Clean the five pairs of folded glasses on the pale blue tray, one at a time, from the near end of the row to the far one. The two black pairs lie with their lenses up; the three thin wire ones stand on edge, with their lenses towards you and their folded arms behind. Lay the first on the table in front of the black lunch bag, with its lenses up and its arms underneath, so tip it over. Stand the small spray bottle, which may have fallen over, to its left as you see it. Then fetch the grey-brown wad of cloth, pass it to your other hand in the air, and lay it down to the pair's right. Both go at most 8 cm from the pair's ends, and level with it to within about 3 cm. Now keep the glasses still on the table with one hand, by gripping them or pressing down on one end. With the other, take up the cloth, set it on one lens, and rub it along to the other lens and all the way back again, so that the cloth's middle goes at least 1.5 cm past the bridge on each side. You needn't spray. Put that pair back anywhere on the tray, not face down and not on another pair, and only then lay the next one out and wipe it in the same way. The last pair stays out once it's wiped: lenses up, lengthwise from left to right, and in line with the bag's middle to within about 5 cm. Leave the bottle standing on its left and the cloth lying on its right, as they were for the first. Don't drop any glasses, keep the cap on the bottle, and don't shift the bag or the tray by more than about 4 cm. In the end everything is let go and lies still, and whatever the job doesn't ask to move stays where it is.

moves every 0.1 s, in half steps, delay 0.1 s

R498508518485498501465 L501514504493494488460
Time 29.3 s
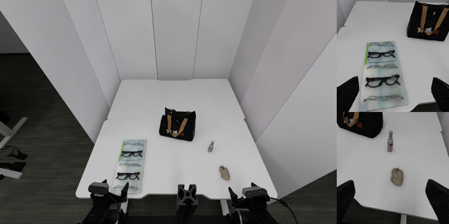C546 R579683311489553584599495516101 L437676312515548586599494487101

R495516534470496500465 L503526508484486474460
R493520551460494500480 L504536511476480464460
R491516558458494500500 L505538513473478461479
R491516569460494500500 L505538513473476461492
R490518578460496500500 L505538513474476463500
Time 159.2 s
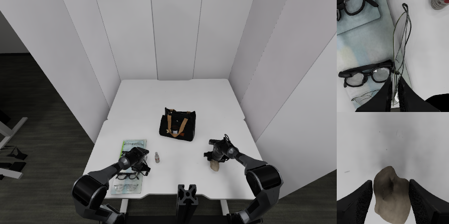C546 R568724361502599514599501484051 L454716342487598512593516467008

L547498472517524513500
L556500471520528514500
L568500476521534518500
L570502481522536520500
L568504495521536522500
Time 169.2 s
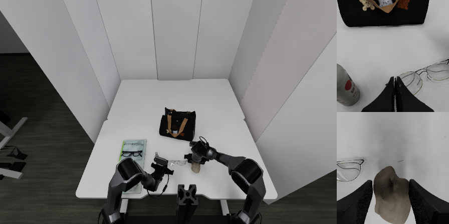C546 R538726359502599515599500484051 L493730363537549579592495461000

L503512514500504500500
L503510514500506500500
L502506512
L503502508
hold
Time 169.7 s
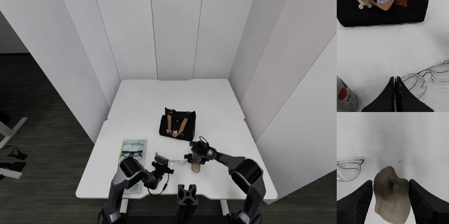C546 R538726359502599515599500484051 L494732365538550578591496458000

hold
hold
R475504513
R448510527501502502490
R441510532
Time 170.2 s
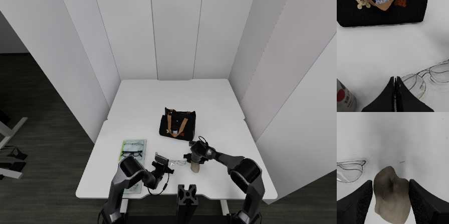C546 R536726360502599515599500484051 L494732365539550578590495457000

R438512533 L497508499
R441510530500504500490 L497514499
R444510527 L499518496
R462506518 L499514496
R474514511 L496516495496500501500
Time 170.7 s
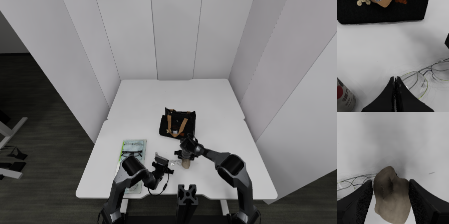C546 R523729368502599516598501482051 L494734366539550578591495458000

R481520507 L495518491493500505500
R482522504 L494522489491500505500
R482520504 L493524488491500505500
R485514505 L493526488489500506500
R486512507 L493528486489500506500
